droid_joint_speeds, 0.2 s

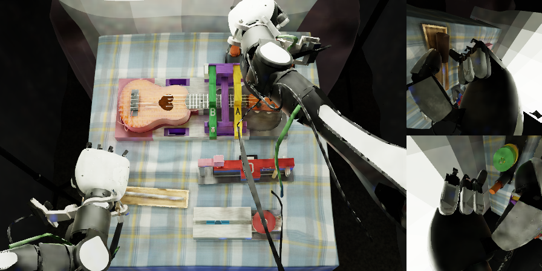R joints -11 -94 100 -62 -33 -24, 623 -111 95, 2 1 -100, -99 -17 -2, 56, tips 40 115 72, 44 37 85, 26 79 3, 39 82 -12, 57 74 -22. L joints 51 -57 33 108 68 -45, 346 214 17, 2 -1 -100, 100 -4 2, 17, tips 24 -94 79, 24 -54 83, 19 -76 14, 35 -76 4, 52 -75 -7. Camera 151 -9 869, 34 3 -94, 1 -100 -3

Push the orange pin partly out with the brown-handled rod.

[0.14, 0.63, -0.83, 0.31, 0.10, -0.48, 0.24, -0.002, 0.014, 0.001, -0.002, -0.016, 0.003, 0.000, 0.000, 0.000, 0.000, 0.000, 0.000, 0.000, 0.000, 0.000, 0.00, 0.00, 0.00, 0.00, 0.00, 0.00, 1.00, 0.000, 0.000, 0.000, 0.000, 0.000, 0.000, 0.000, 0.000, 0.000, 0.000, 0.000, 0.000, 0.000, 0.000, 0.000]
